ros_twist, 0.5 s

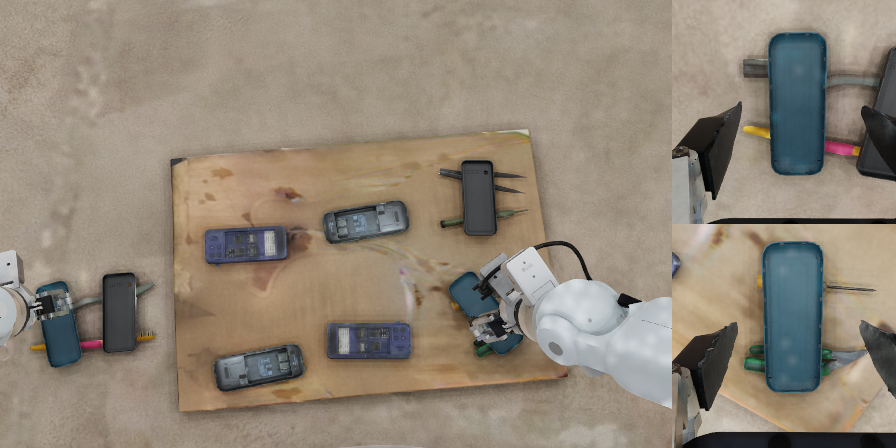R 359 -252 107, 23 14 -96, 52 -86 0, 76. L 415 417 84, 17 3 -98, 17 -98 0, 75. Camera 178 -3 1391, 24 -2 -97, -9 -100 0

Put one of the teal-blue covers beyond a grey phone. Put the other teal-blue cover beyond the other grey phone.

right_twist: {linear: {x: 0.001, y: -0.001, z: 0.000}, angular: {x: 0.00, y: 0.00, z: 0.00}}
right_gripper: {position: 0.076}
left_twist: {linear: {x: -0.024, y: -0.008, z: -0.084}, angular: {x: 0.01, y: 0.00, z: 0.05}}
left_gripper: {position: 0.069}
